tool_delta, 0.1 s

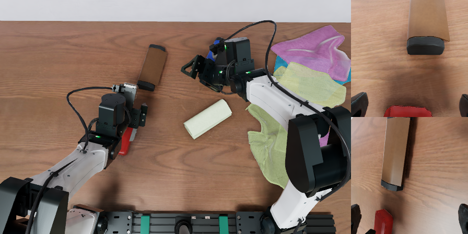R 68 678 392, -65 64 41, 69 72 -2, 91. L -138 709 304, 13 64 76, 97 6 -21, 86. Camera 796, 1 94 34, 100 -1 0

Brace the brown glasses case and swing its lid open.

R526464545520484512500 L522508530496497497499
